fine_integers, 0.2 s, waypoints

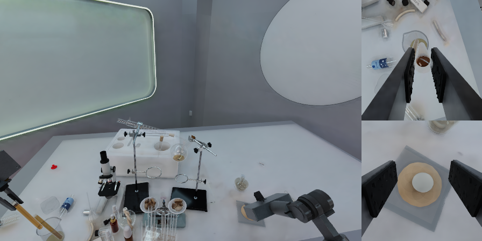R 610 -327 83, 67 7 -74, 30 -94 18, 55. L 440 580 253, 4 -36 -93, -98 15 -10, 17. Base. Camera 49 4 779, 90 2 -44, 3 -100 1
61044,-32656,8269,28245,5470,11053,5483,44031,57994,25261,18725,-22137,4499,1655,0,0,0

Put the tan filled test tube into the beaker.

61038,-32646,8261,28249,5496,11039,5356,44096,57795,24326,18763,-22152,4516,1332,0,0,4
